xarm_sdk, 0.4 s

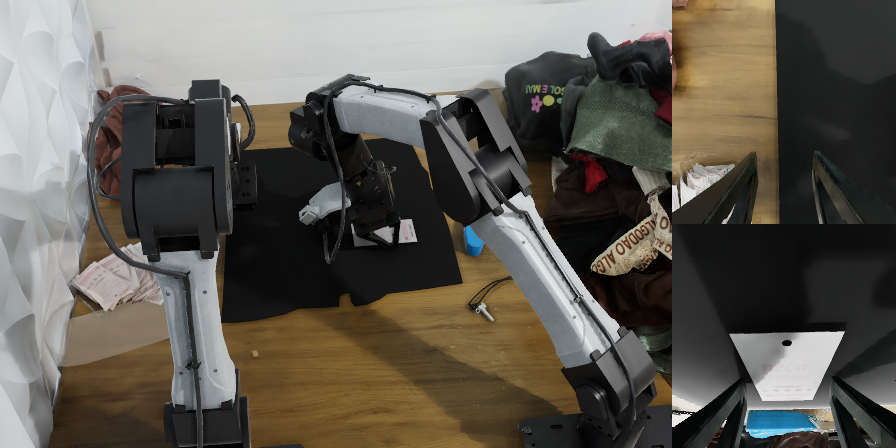R 391 -27 19, -2 -38 -93, 100 -1 -1, 66. L 422 213 69, 47 -3 -88, -5 -100 0, 44. Camera -444 143 869, 71 -8 -70, -11 -99 0
right.set_servo_cartesian([390.7, -27.3, 19.4, -179.2, 22.1, 89.6])
right.set_gripper_position(568)
left.set_servo_cartesian([421.8, 212.6, 68.6, 179.7, -28.2, -2.9])
left.set_gripper_position(382)

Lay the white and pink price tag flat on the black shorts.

right.set_servo_cartesian([387.0, -55.2, 67.4, -179.9, 11.2, 85.6])
right.set_gripper_position(638)
left.set_servo_cartesian([421.5, 212.6, 68.4, 179.7, -28.2, -2.9])
left.set_gripper_position(377)
